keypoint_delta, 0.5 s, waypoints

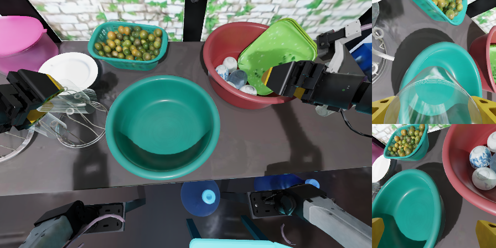R 222 271 230, -52 56 64, 83 50 24, 85. L -277 286 181, 33 65 69, 73 -63 25, 62. Camera 570, 4 92 40, 100 -4 0

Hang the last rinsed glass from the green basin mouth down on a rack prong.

R540476513536566499570518483 L484478502441563483442505482
